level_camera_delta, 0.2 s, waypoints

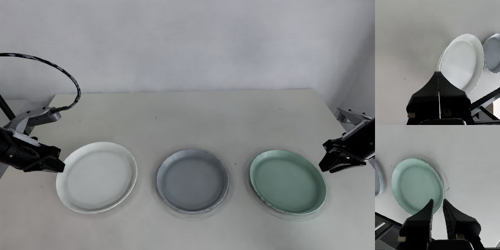R 325 443 298, -33 94 4, 94 33 11, 22. L -307 426 292, 34 91 24, 94 -32 -12, 3. Camera 507, -1 71 71, 100 2 0

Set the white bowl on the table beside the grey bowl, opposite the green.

R501500500500500500499 L490505500499500498497
